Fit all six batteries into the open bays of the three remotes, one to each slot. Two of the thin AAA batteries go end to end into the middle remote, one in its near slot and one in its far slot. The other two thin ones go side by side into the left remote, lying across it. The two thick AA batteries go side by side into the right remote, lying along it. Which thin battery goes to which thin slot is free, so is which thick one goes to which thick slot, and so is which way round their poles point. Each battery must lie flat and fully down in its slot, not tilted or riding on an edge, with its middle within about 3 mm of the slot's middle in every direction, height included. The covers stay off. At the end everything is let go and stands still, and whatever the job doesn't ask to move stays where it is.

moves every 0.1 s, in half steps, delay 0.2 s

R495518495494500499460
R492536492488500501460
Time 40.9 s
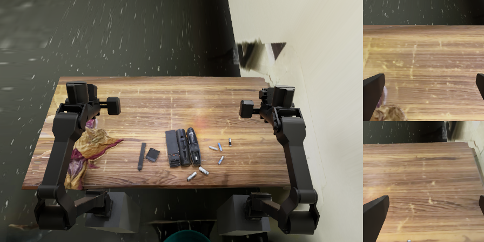C560 R577675368500564577600502498087 L423675372503565576600497498086

R482576483476502501460
R476604476467502501471
R469624472461502498493
R469628470459500499500
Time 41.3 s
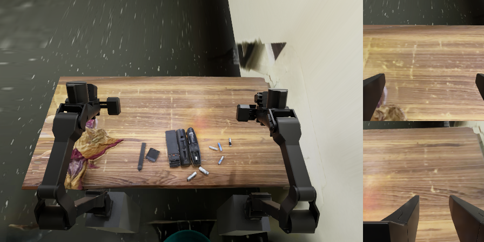C560 R573688365500575567600502497023 L423675372503565576600497498086

R467628468457500499500
R470626468457502499500
R469616470459500501500
R471606471461500500500
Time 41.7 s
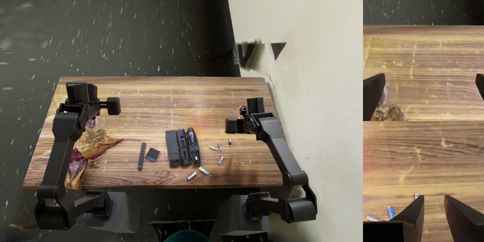C560 R567713358501591542600500497019 L423675372503565576600497498086

R477574480472500502500
R482548485482500502500
R492520493492500500500
R498506498
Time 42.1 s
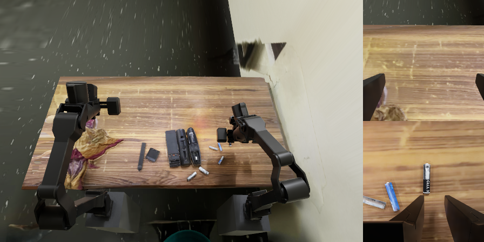C560 R563729354501597523600500496019 L423675372503565576600497498086

hold
hold
hold
hold
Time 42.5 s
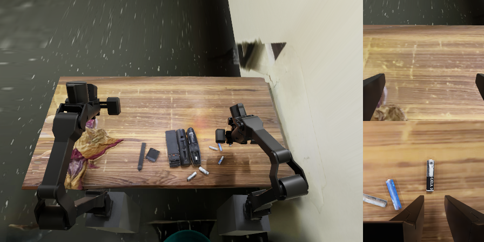C560 R562730354501598521600500497019 L423675372503565576600497498086

R500512502500502502508
R500524502500500502508
R499542504
R497552507
R499552506
R499546504
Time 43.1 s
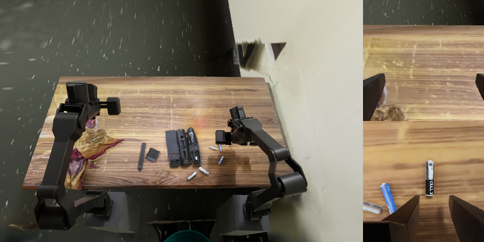C560 R562736354501598521600500496028 L423675372503565576600497498086

R500530502
R500518500
R498506500
R500504498
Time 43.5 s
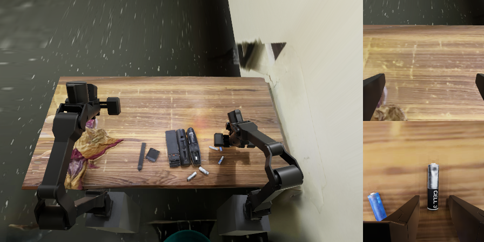C560 R562744355501598522600500496028 L423675372503565576600497498086

hold
hold
hold
R498500500500502500472
R500500500500502500472
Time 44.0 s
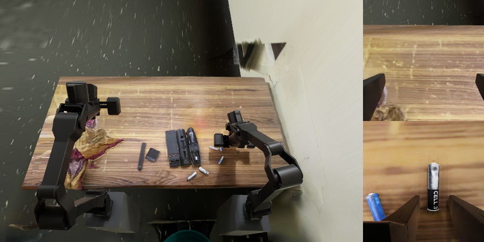C560 R562744355501598521600500496028 L423675372503565576600497498086

R500500500500500500487
R500500500500500500493
R500500500500500500493
R500500500500500500493
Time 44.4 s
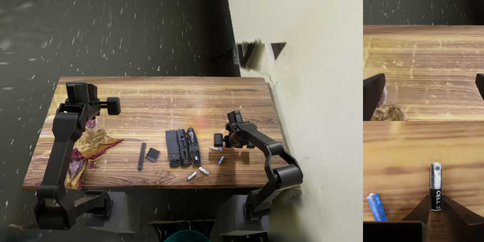C560 R562744355501598521600500496007 L423675372503565576600497498086

R500492500
R500482500
R493460497500504500493
R487444495500508500493
R453452484496524501493
R429466474494540501493
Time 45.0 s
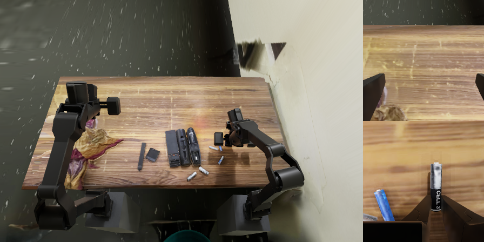C560 R561738354501598521600500494007 L423675372503565576600497498086

R402486464491554504493
R390496463491562506493
R383502460489566506493
R382502458489566506493
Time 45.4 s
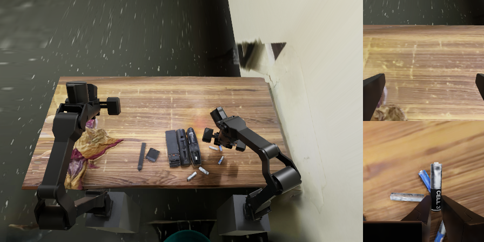C560 R543733349506599515592500461007 L423675372503565576600497498086

R383502460490564508493
R383502460492564510493
R383500460492564510493
R382500458492566510493
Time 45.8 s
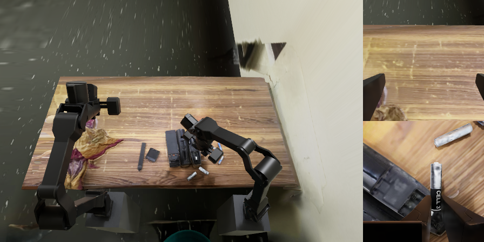C560 R520734341507600506565500424007 L423675372503565576600497498086

R389500461494564510493
R393500462496560509493
R421500474497544507493
R447502481497530505493
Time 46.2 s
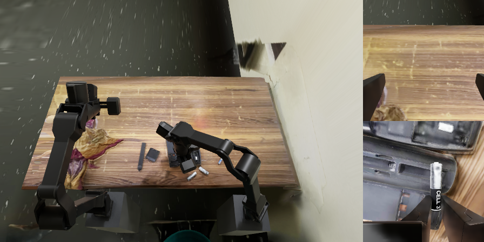C560 R497735333503600501526500404007 L423675372503565576600497498086

R478502493498512502493
R493500497
hold
hold
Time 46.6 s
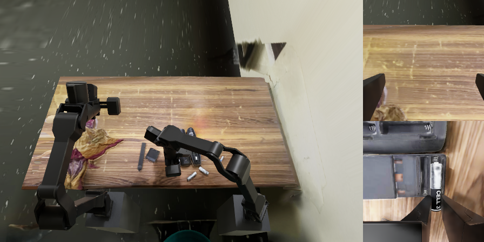C560 R491735331501600500513500401007 L423675372503565576600497498086

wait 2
R497506497
R493512495
R493520495500498500493
R492526493500496500493
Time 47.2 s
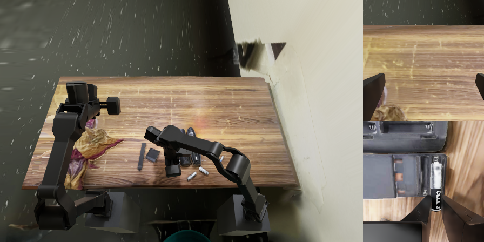C560 R490736331501600500514500401007 L423675372503565576600497498086

R497524497
R500522498
R502514500
R502510502
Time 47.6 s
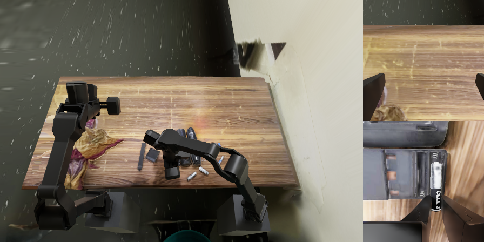C560 R489740330501600500516500401007 L423675372503565576600497498086

R502504500
hold
hold
hold
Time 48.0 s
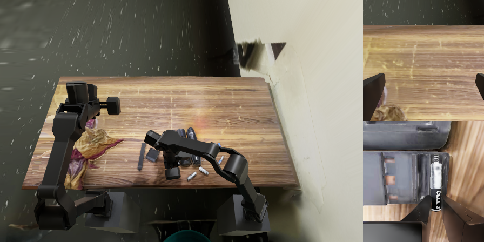C560 R490741330501600500516500401007 L423675372503565576600497498086

hold
R500500500500500500514
R500498500500500500509
R500488500500500500509
R500478500500502500495
R500482500
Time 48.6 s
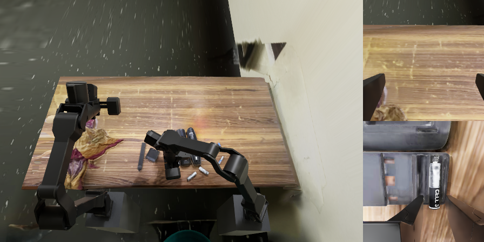C560 R490741330501600500516500401012 L423675372503565576600497498086

R500492500
hold
hold
R500502500500500498484
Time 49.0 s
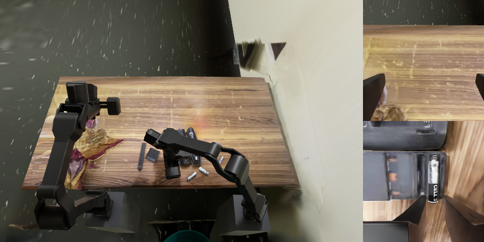C560 R490739330501600500515500401016 L423675372503565576600497498086

R502506502500500498484
R504512501
R506520499
R504518499
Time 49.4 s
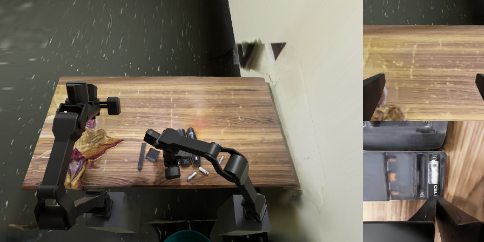C560 R490740330501600500515500401000 L423675372503565576600497498086

R506516499
R508514498
R508512498
R512512499
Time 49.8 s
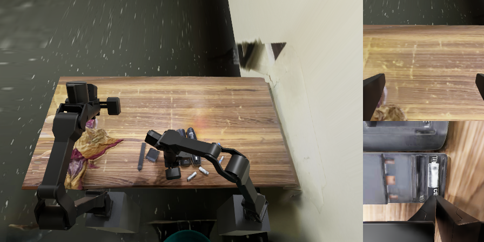C560 R490740330499600501515501401000 L423675372503565576600497498086

R518512500
R520512500
R518512498
R514512499
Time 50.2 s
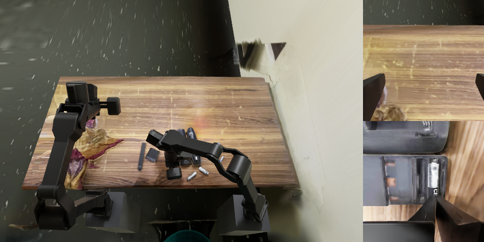C560 R491740330498600501515502401000 L423675372503565576600497498086

R512512499
R508510500
R508510498
R508510498
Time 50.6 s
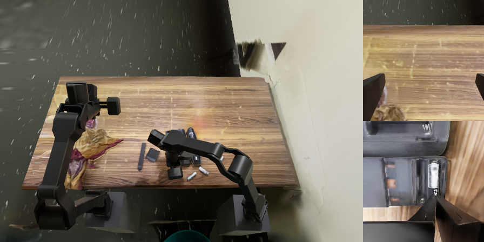C560 R492741330498600501515502401000 L423675372504565576600497498086

R508512498
R508512498
R508510498
R508510498
R508510498
R508512498
R508510498
R508510498
R510510498
R512512499
R512512499
R514512499
R512512499
R510512498
R508512498
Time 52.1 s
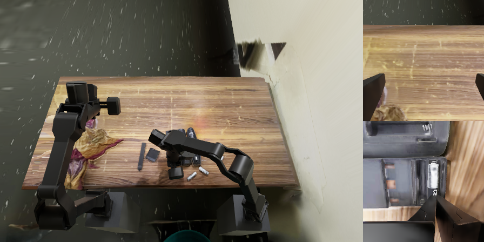C560 R492741330497600501515502401000 L423675372503565576600497498086

R508510498
R508510498
R508512498
R508512498
R508510498
R508510498
R508510498
R508510498
R508510498
R508510498
R510510498
R512510499
R512512499
R512512499
R510512500
R510512498
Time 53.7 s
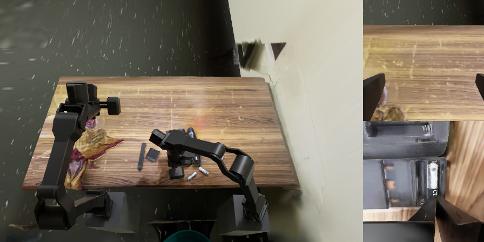C560 R493741330497600501515502401000 L423675372503565576600497498086

R510510498
R510512498
R510512498
R508510500
R510512500
R510512500
R510512498
R508512498
R502504500
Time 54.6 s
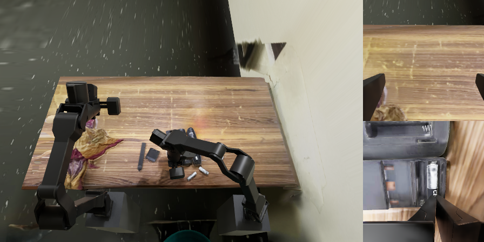C560 R494742330499600501515501401000 L423675372504565576600497498086

R502504500
R502504500
R502502500
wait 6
R502498500
R500494498
R502480498500496500500
R502466500500492500500
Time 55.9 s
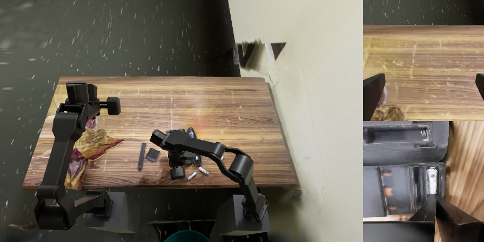C560 R495742330500600501515500401000 L423675372504565576600497498086

R516462497502466498500
R531468491503442495500
R550484487507412492500
R558494483508396492500
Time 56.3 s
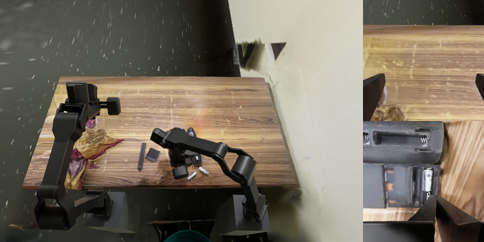C560 R499736329503600500536499407000 L423675372504565576600497498086

R564498482510388492500
R562498483513388493500
R564498484513388495500
R564498484513388495500
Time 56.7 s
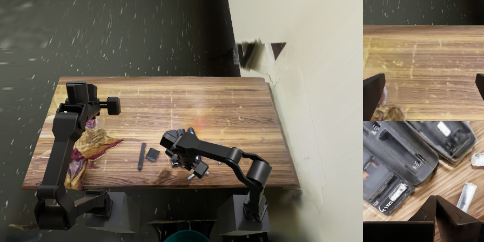C560 R511735325505600508590499456000 L423675372504565576600497498086

R562498483514388499500
R562498483515388501500
R560500483513392503500
R558498483511396504500
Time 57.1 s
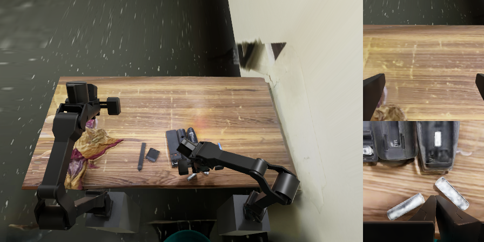C560 R524735322495599516594499533000 L423675372504565576600497498086

R542498487507424505500
R527498492505450503500
R512498497503478503500
R502496500500492502500
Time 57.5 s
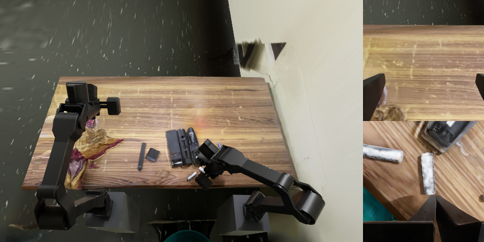C560 R533735318484598514564500577000 L423675372504565576600497498086

R498496500
R497496503
hold
hold
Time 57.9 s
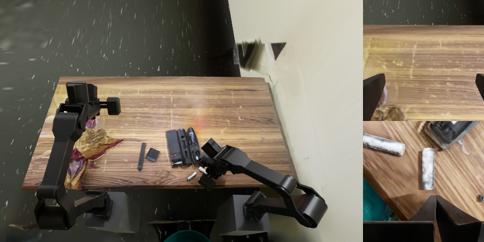C560 R533735318483598513560500580000 L423675372504565576600497498086

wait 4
R496508501500500500526
R490512502502500502526
R486524503500498500520
R485532505
R491532504
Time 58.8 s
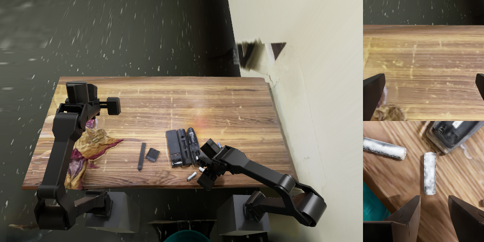C560 R531737319482597514560500580027 L423675372504565576600497498086

R497532503
R498522500
R500514500
R500504500
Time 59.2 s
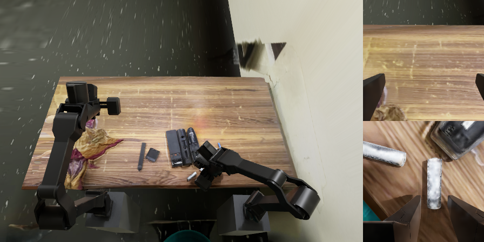C560 R530743320482597513560500580025 L423675372504565576600497498086

hold
hold
hold
R500502500500500500475
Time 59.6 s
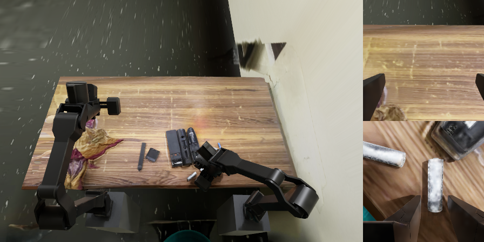C560 R530743320482597513560500580025 L423675372504565576600497498086

R500502500500500500475
R502502500500500500488
R500500500500500500490
R500500500500500500490
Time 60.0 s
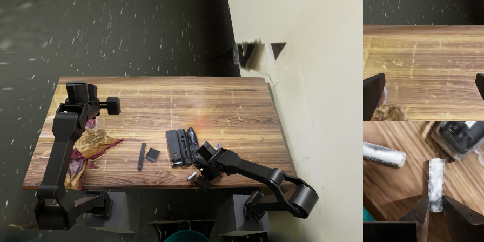C560 R530743320482597513560500580010 L423675372504565576600497498086

R500500500500500500490
R502492500
R500484500
R497462503500504500490
R493444506500512498490
R484450522492540493490
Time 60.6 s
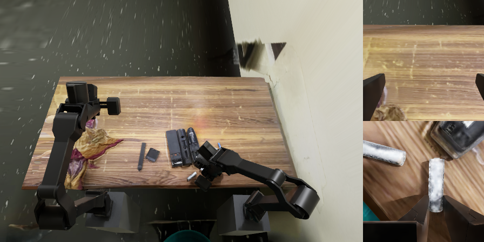C560 R530740320482598513560500580010 L423675372504565576600497498086

R474466538485564489490
R464486549479584488490
R460498554475592489490
R470504541480572492490
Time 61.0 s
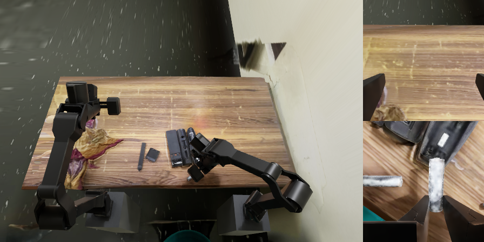C560 R525733326494599509586500551010 L423675372504565576600497498086

R478502529485548497490
R488500513494522499490
R497500503498508500490
hold
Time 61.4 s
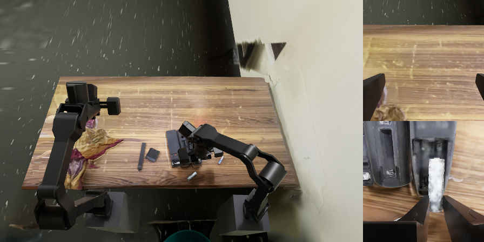C560 R521734333500600500599500514010 L423675372504565576600497498086

hold
hold
hold
R503506503500496500490
